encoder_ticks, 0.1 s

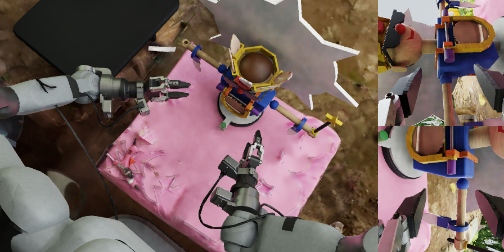R joints 29 73 -117 117 62 -31 66, 462 18 207, 81 36 -46, 49 2 87, 59. L joints 41 -25 38 -73 47 -30 -51, 464 260 184, 66 -75 -7, -12 -1 -99, 59. Camera 158 -1 1275, 20 16 -97, 64 -77 0
2380,2875,712,3382,2751,1693,2797,59,2518,1766,2486,1213,2577,1708,1469,59

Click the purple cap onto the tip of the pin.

2378,2850,687,3432,2743,1681,2839,60,2546,1805,2492,1191,2585,1717,1433,60
